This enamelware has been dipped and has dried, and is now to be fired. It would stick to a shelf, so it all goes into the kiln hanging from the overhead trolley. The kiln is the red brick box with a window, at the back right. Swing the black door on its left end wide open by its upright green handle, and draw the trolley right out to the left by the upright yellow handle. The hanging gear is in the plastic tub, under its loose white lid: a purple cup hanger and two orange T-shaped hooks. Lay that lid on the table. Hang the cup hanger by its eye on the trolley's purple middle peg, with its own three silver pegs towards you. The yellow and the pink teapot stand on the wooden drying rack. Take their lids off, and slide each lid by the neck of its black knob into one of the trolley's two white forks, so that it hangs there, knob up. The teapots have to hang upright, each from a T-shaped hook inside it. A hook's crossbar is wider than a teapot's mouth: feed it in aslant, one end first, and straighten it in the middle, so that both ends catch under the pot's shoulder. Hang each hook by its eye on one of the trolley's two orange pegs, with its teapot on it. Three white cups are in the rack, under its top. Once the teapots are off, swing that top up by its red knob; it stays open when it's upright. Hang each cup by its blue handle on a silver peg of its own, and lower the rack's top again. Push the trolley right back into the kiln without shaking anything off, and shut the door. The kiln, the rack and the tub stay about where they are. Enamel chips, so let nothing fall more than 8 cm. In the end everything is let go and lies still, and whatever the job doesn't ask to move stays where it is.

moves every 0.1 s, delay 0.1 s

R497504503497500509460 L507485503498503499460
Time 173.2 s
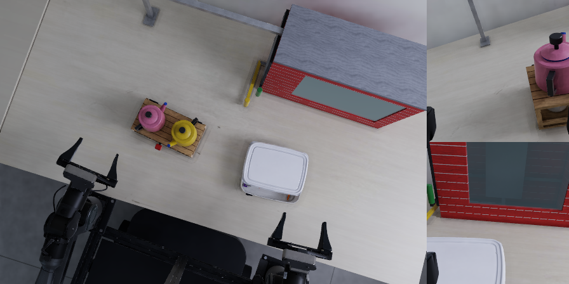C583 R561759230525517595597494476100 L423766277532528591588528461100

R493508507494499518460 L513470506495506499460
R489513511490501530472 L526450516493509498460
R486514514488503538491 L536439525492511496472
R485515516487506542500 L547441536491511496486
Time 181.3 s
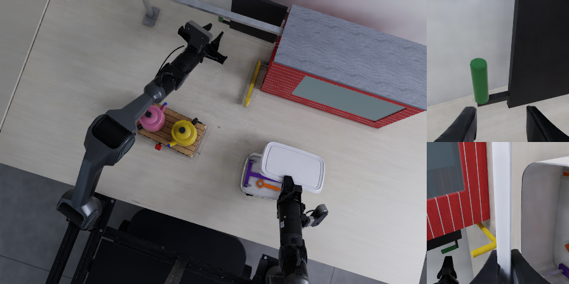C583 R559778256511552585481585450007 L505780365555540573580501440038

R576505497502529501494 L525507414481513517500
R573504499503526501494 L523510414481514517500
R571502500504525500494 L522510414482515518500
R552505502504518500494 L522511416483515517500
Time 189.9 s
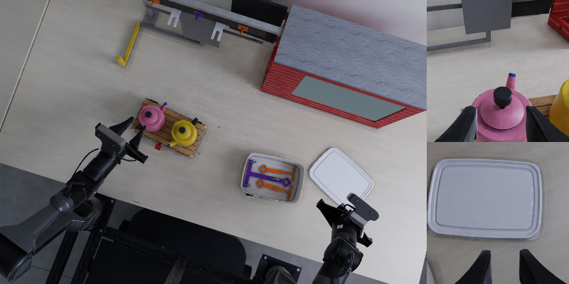C583 R593771236534585539576499435021 L449769294554536577582501442038

hold
hold
hold
hold
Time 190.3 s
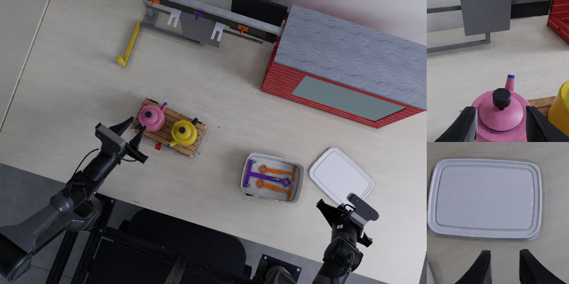C583 R593771236534585539576499435021 L449768294554535577582501442038

hold
L504503505
L508505511
L513506517
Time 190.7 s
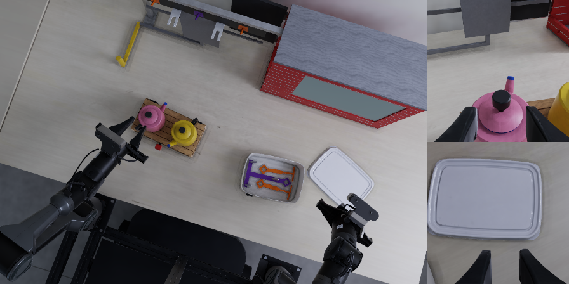C583 R593771236534585539576499435021 L450768295554534577582501442038

L515505521
L515503521501500498500
L514503520
L509501514
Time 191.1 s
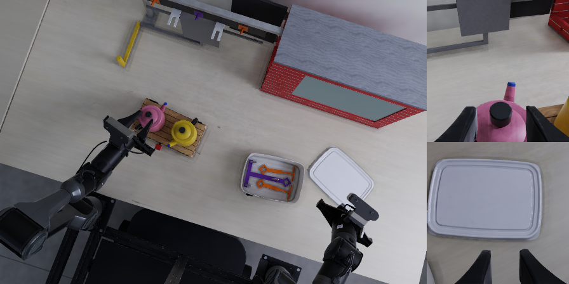C583 R593771236534585539576499435021 L455772301554535576581500442038

L505500508
L502499504
L501499503
L501499503
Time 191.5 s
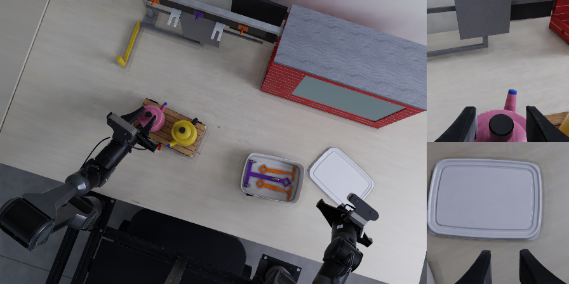C583 R593771236534585539576499435021 L456772303554534576581500442038

L501499503
L501499503
hold
hold
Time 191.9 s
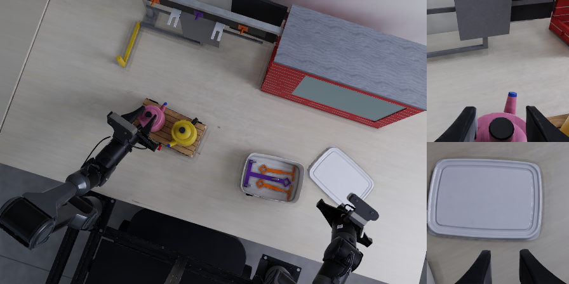C583 R593771236534585539576499435021 L456772303555534577582500442038

hold
hold
L500500500501500500472
L500500500501500500472
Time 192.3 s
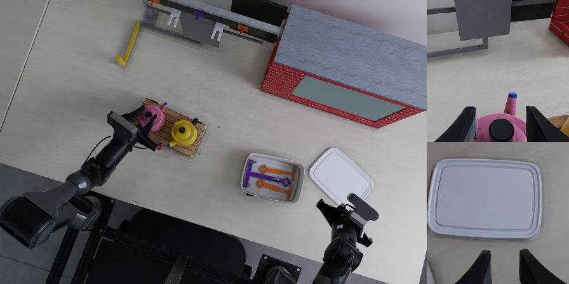C583 R593771236534585539576499435021 L456772303555534577582500442025

L500500499500500500485
L499501499500500501493
L499501499500500501493
L499501499500500501493
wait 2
L499489501
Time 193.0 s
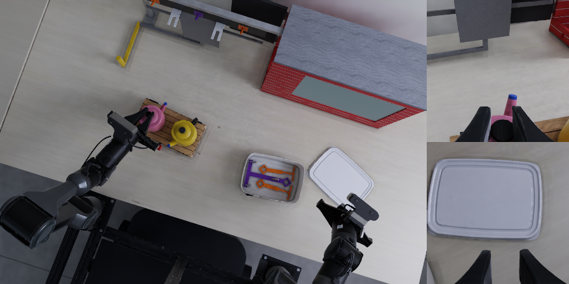C583 R593771236534585539576499435021 L456772303555533577581500442018

L498477502
L505468520499498500490
L512465538499496500490
L519462557499495499490
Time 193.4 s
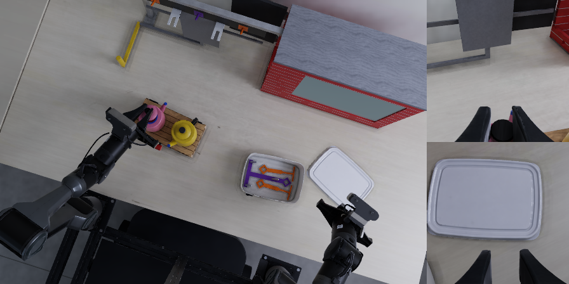C583 R593771236534585539576499435021 L457765307554534577582500443017

L523463567499495500490
L524465572499495500490
L525466573499496500490
L521472565499496500490
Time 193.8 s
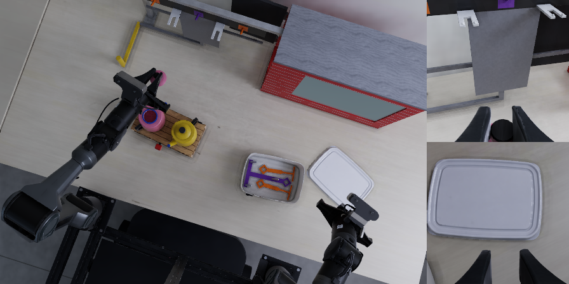C583 R593771236534585539576499435021 L467750332549532581585500448017

L517478556499497500490
L510489544499497501490
L505496537499497501490
L502500523
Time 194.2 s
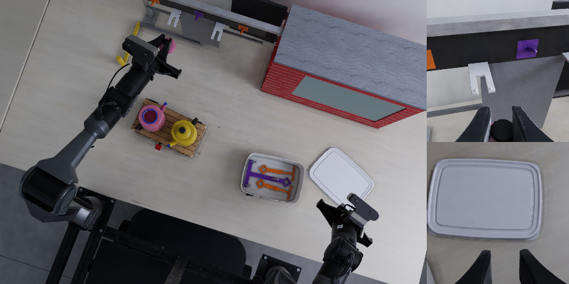C583 R593771236534585539576499435021 L472744349547533582587500451017

L500501512
L499500504
L499499503
L499498502
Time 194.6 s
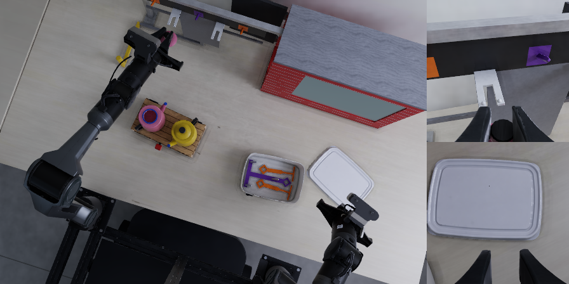C583 R593771236534585539576499435021 L472745351546533582587500451017

L499498502
L499499502
hold
hold
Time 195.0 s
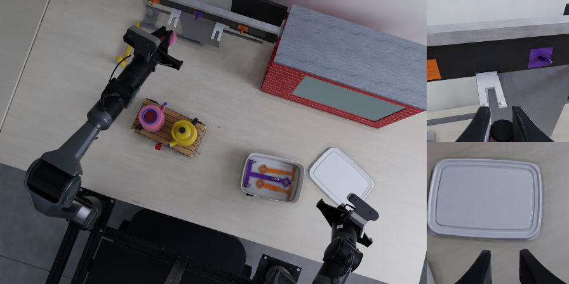C583 R593771236534585539576499435021 L472745352545533583588500452017

hold
hold
L502500506
L504499512
L505499516500499499490
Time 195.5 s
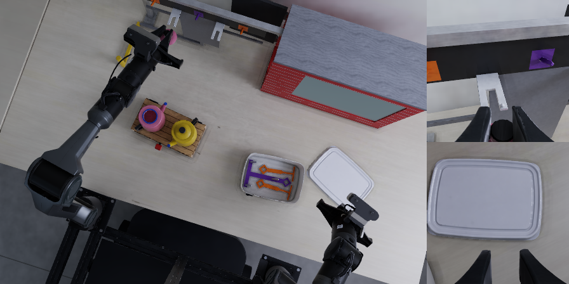C583 R593771236534585539576499435021 L472744354545533583588500452017

L505500516
L505500515
L504500514
L504500514
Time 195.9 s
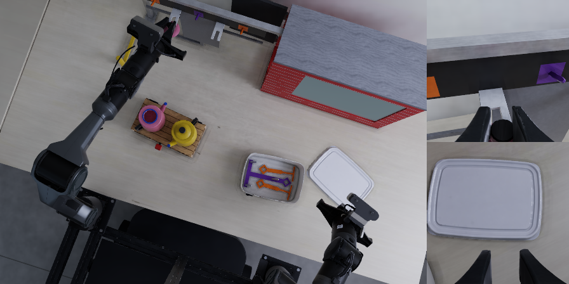C583 R593771236534585539576499435021 L474745359545533583588500453017

L504499514500499500490
L503502510
L502504507
L501503503
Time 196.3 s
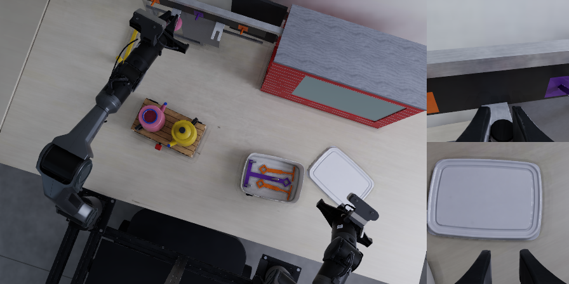C583 R593771236534585539576499435021 L475745363544533583588500453017

hold
hold
hold
hold
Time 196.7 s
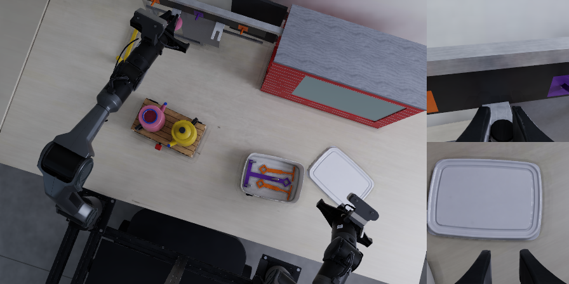C583 R593771236534585539576499435021 L475746363544534583588500453017

L500500500500500500516
L500500500500500500516
L500500500500500500511
hold
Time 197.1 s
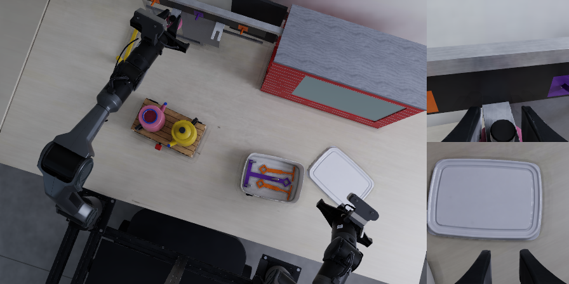C583 R593771236534585539576499435021 L475746363544534583588500453032

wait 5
L495496490
L490492480
L487493468499501500500
L487492460
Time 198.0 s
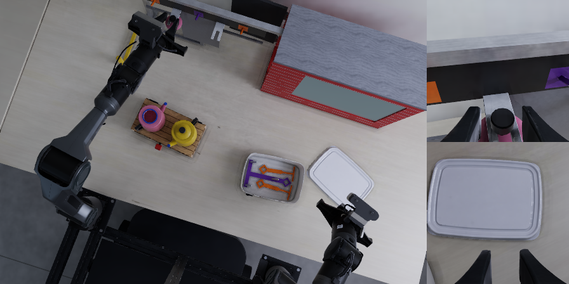C583 R593771236534585539576499435021 L473745360544535583588500453032

L487504447499504500500
L487514437499505501500
L491521428498507500500
L494524425499509500500
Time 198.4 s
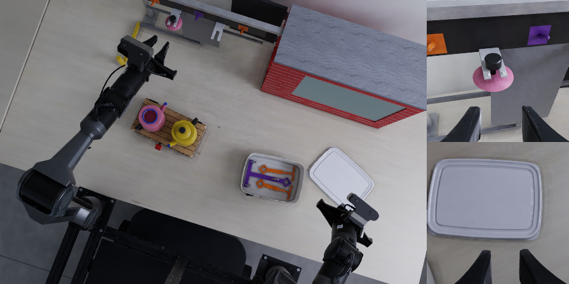C583 R593771236534585539576499435021 L467749339546538580587499450032

L498524424501510499500
L502524424502512498500
L508524425503514498500
L511525426504516497500
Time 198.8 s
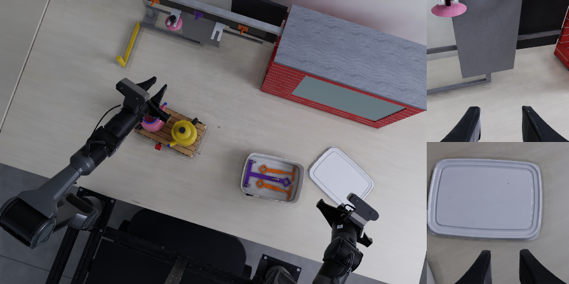C583 R593771236534585539576499435021 L466757317555539574581499441032

L513524428504517497500
L513523430504518497500
L511517445503515498500
L508512458503512499500
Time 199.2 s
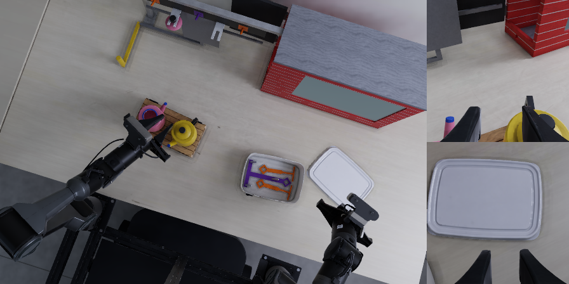C583 R593771236534585539576499435021 L470767291570536562566499425032

L504505476502507499500
L502500488502503498500
L500498495
L500498497
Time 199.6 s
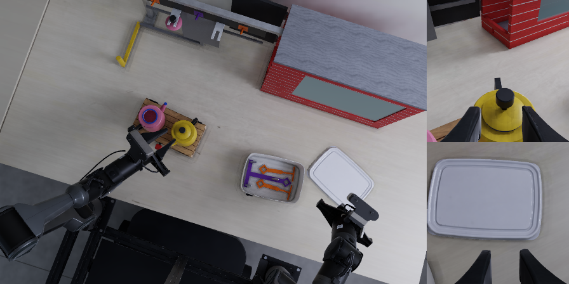C583 R593771236534585539576499435021 L472768286573535559562500422032

L500500497
L500500497
L500500498
hold
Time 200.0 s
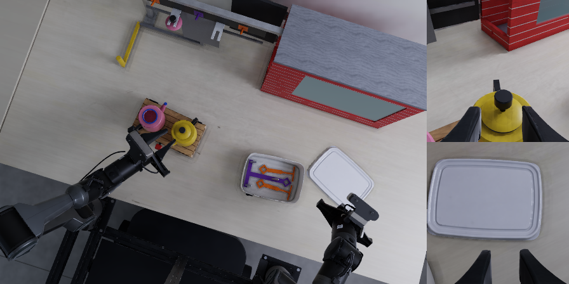C583 R593771236534585539576499435021 L472768286574534558562500422032

hold
hold
L506502504500500500507
L511505508500500500507
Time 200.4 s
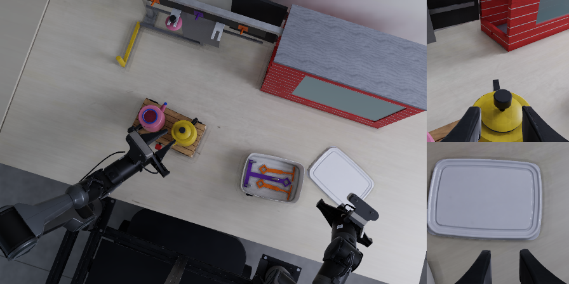C583 R593771236534585539576499435021 L472768285574534558562500421035

L517507512
L521506515
L521505516
L520505515500501500500
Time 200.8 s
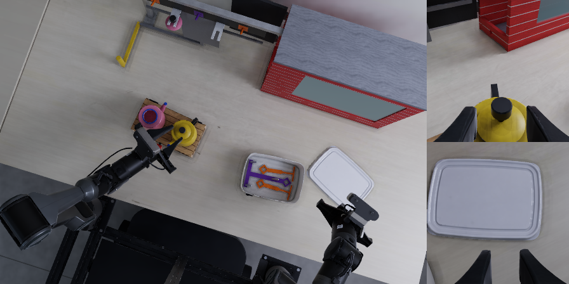C583 R593771236534585539576499435021 L476771289574534558562500421038

L513503510
L507502505
L503501502
L503500502
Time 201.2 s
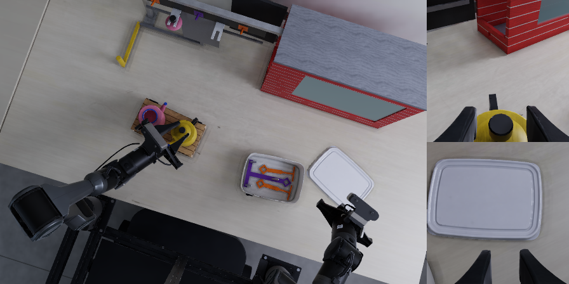C583 R593771236534585539576499435021 L480772291574534558561500421038

L502500502
L502500502
L502500502
L501500502
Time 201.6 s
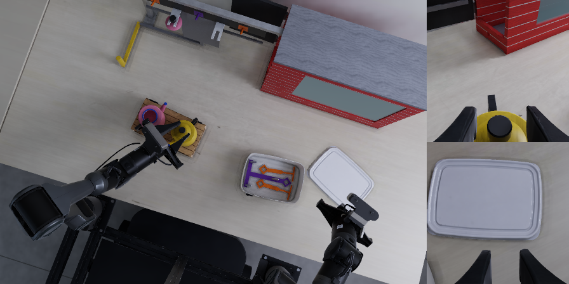C583 R593771236534585539576499435021 L481772291575534557561500421038

hold
hold
hold
hold
L500500500500500500471
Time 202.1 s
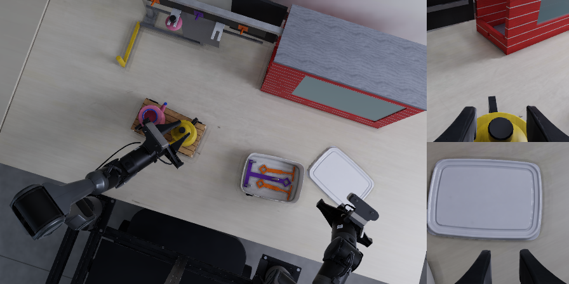C583 R593771236534585539576499435021 L481772292574534557561500421038

L500499500500500500471
L500499500500500500485
L500500500500500500493
L500500500500500500493
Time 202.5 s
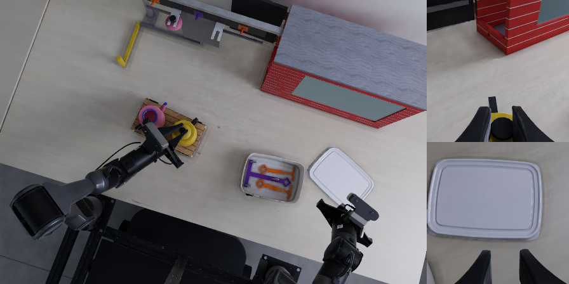C583 R593771236534585539576499435021 L481772292574534557561500421018

L500500500500500500493
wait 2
L500490501
L499479501
L504472514500497500490
L509471526499495500490
L517470543499494501490
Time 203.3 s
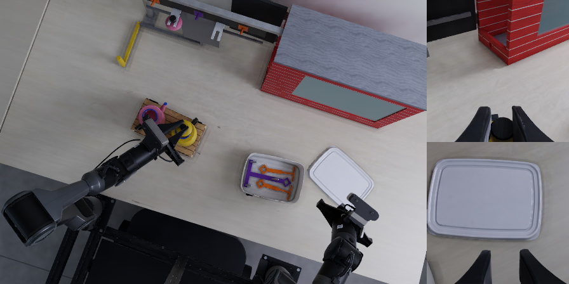C583 R593771236534585539576499435021 L483764296574533559562500422017

L522470555499493501490
L526472561498493501490
L526474562498493502490
L526475561498494502490
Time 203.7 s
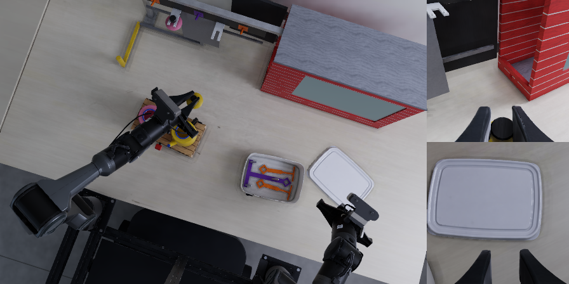C583 R593771236534585539576499435021 L491753313570532564568499427017

L525475560499494502490
L520482551499495502490
L515489543499495502490
L508497534498496501490
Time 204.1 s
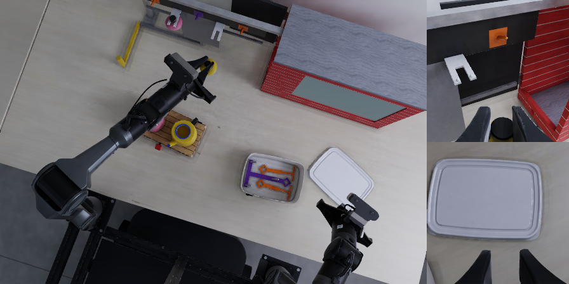C583 R593771236534585539576499435021 L500744335565532569573500432017

L505501529498497502490
L501502518498498501490
L500502508
L499502501
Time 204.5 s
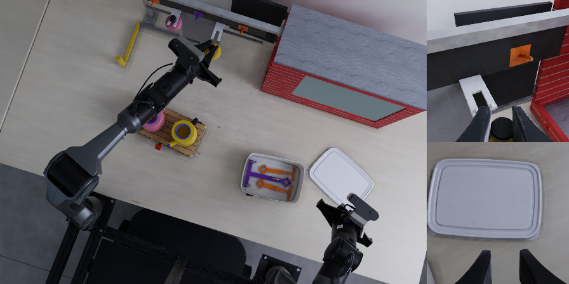C583 R593771236534585539576499435021 L502744342563533571575500434017

hold
hold
hold
L501501506499499501490
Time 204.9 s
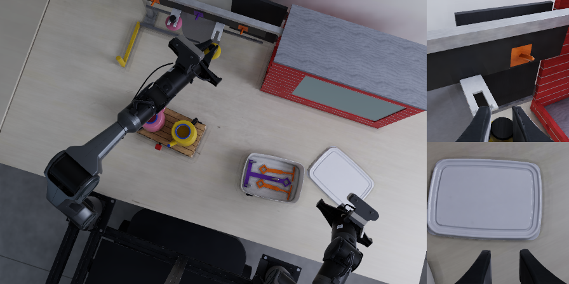C583 R593771236534585539576499435021 L502744342563533571575500434017

L503500513
L504500516500498500490
L504501516
L504501515
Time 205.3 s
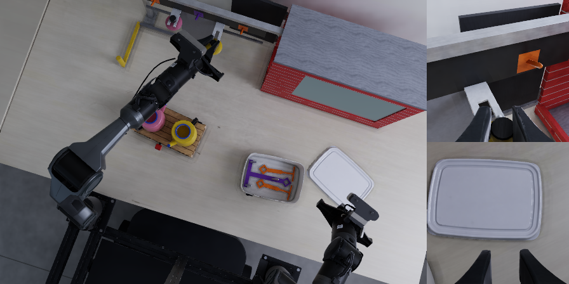C583 R593771236534585539576499435021 L503745347562533571576500435017

L504501515500498500490
L504500515
L503499514
L502502510
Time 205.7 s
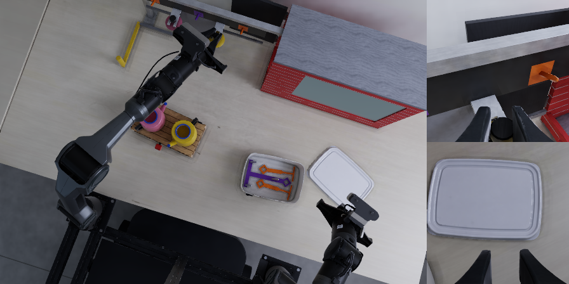C583 R593771236534585539576499435021 L504745351560533573577500436017

L502505506
L501504503
L501502501
hold
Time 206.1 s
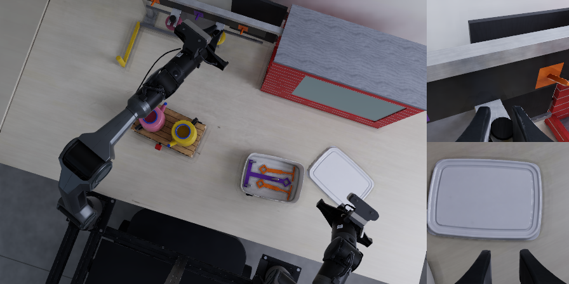C583 R593771236534585539576499435021 L505746353560533573577500437017

hold
hold
hold
L501500500500500500516
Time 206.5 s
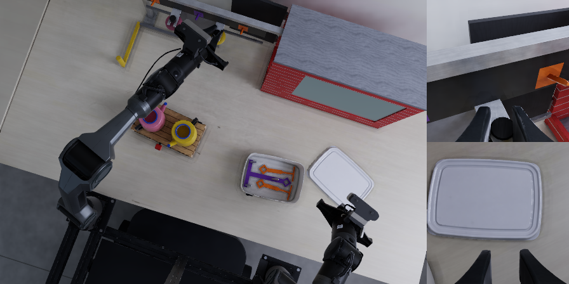C583 R593771236534585539576499435021 L505746353560533573577500437017

L501500500500500500516
L500500500500500500511
hold
hold
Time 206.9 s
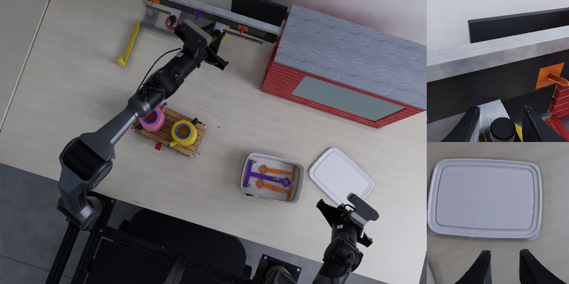C583 R593771236534585539576499435021 L505746353560533573577500437032

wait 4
L493496490
L486493481
L488495467499502503500
L494496458498504505500
L511510446496507511500
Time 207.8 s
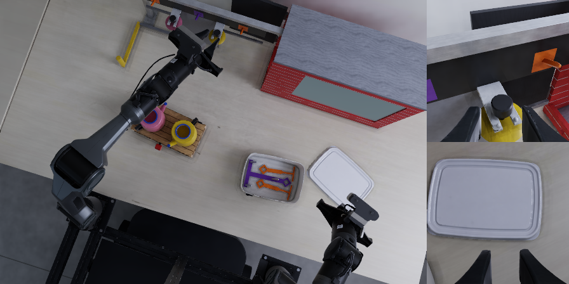C583 R593771236534585539576499435021 L501745347559536572577501436032

L526525436493511518500
L534536431492514522500
L535541430491516524500
L534540430491518524500
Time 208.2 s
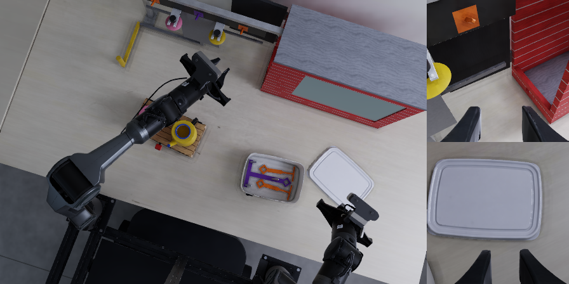C583 R593771236534585539576499435021 L511753324560554559565511424032

L534540430491519524500
L535540430491521523500
L535541430490522523500
L534541429490524522500
